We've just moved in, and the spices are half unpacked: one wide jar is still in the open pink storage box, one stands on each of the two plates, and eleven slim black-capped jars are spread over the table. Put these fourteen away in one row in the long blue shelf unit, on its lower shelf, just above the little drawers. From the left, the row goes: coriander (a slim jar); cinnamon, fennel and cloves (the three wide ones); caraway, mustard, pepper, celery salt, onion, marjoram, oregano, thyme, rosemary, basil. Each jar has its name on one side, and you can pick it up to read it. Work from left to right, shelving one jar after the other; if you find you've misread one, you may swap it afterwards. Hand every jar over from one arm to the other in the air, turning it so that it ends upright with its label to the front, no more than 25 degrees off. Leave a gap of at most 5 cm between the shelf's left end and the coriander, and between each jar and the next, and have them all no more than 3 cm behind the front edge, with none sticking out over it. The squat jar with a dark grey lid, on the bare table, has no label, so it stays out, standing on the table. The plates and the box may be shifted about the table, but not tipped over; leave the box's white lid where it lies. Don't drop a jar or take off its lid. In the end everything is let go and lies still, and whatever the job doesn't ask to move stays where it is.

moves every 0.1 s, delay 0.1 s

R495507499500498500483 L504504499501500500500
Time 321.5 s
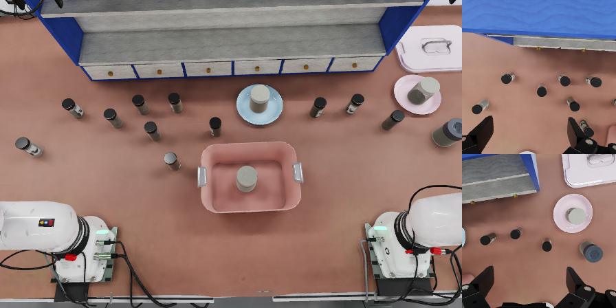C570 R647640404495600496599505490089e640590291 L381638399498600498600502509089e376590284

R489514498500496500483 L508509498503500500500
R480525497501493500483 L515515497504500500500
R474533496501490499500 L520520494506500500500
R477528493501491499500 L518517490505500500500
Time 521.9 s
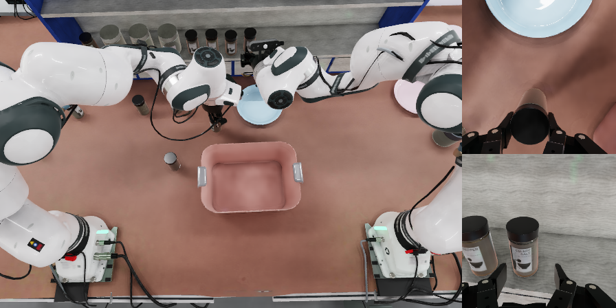C570 R519716436484546588598500518063e610616330 L483733373499600502559502420044e403605309

R497502503 L494461493497478500490
R497501502 L492461494497474499490
R498501502 L490461497497473499490
R499498493 L488465499497472499490
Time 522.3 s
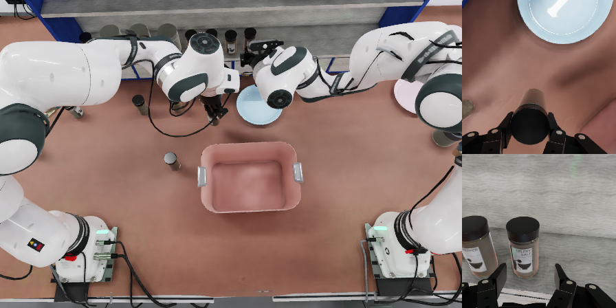C570 R519716436484546588598500518063e610617331 L481722374499600503576502435044e400601304

R501496486 L486468500497472499490
R497493472500498500500 L485473501497472499490
R495490459 L485477501497472499490
R500490463 L490485498496480499490
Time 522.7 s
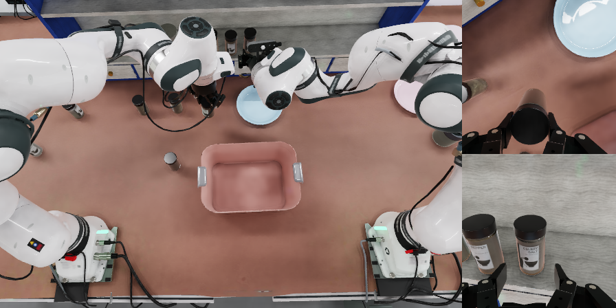C570 R516717433482547587598501520063e609617330 L476713377499600503591503459044e397598300

R496487460502498499509 L490488497496482498490
R491486460502498499509 L490491498496482498490
R488486459502498499509 L490491499496482498490
R484486457502497500500 L487491500497481499490
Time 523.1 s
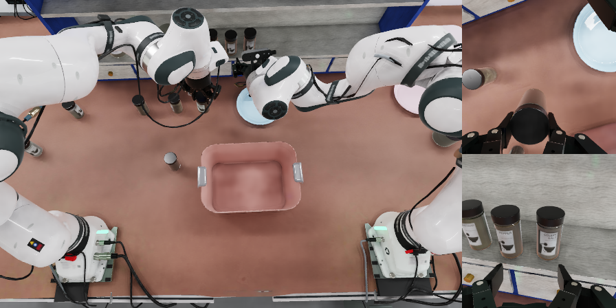C570 R510716423480547586597501523072e608615327 L472711380499600503597502477044e396597299

R482486457502497499500 L486491500497481499490
R483487459502497499500 L486492500497481498490
R482487460502496499500 L485493501496481498490
R480488460502496499500 L484494501496480498490
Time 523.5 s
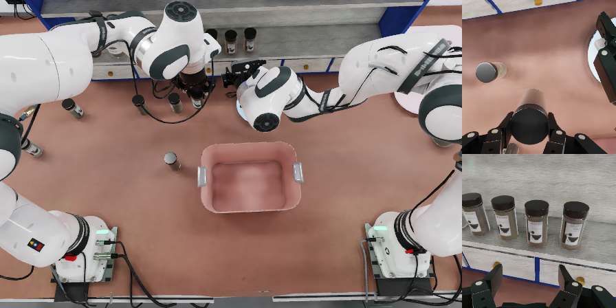C570 R500714412476547585596501526072e605614324 L468709383498600503600502495044e394597298

R482489462502496499500 L484495501496481498490
R480489462502496499500 L484495501496481498490
R478490463502495499500 L483495501497480498490
R477491465502495498500 L484495501497481498490
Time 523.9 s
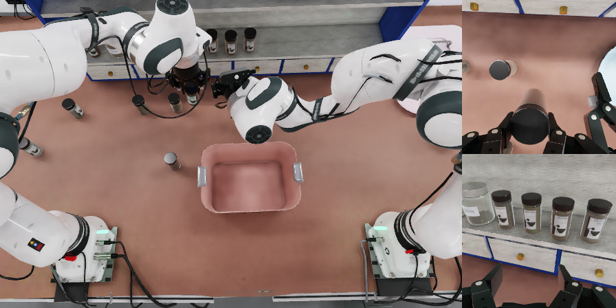C570 R491713402472547584595501531072e602614322 L463708386498600503599502514044e393596298

R475493467502495499500 L484495501497480498490
R471494468502495499500 L483495500496480498490
R470496471502495499500 L483495500496481497490
R465498473502495499500 L483495501496481497490
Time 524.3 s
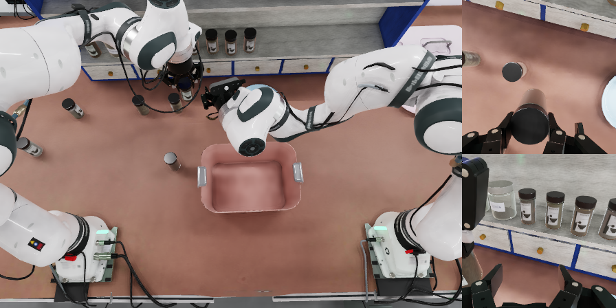C570 R483712392467546582593500537072e599614320 L458706389498600503594501533044e392596298

R462500474501494500500 L483495502497480497490
R463502477501495500500 L484495500497481498490
R466503481501495500500 L490496496497487498490
R470503484501496500500 L495497493496493498490
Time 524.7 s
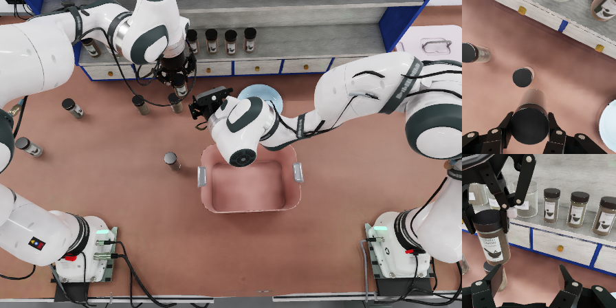C570 R472712384463546581591500542072e595617319 L453705392498600503587501549044e391596298

R474502487501496500500 L499498491496496498490
R478500489501497500500 L500499490496498498490
R485499493 L500499491497498497490
R487498494501498500500 L501499491497498497490
